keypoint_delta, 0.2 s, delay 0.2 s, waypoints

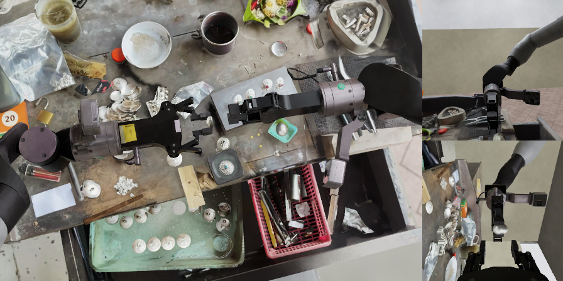R 44 824 251, -99 0 -16, 0 -100 1, 40. L -13 821 232, 99 0 16, 16 0 -99, 18. Camera 1116, 0 97 24, 100 0 0

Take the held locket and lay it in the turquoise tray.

R484496490500505500500496500 L500501500496501518502501483
